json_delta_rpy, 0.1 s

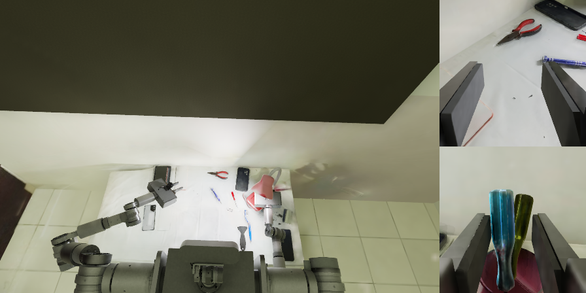R 581 -309 107, 100 -5 -4, -4 -99 11, 23. L 497 209 188, 59 -63 -49, -73 -68 0, 32. Camera -80 -19 1435, 57 0 -82, 3 -100 2

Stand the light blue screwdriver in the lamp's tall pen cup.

{"right": {"position": {"x": 0.0, "y": 0.0, "z": 1.3}, "grip": 0.27}}
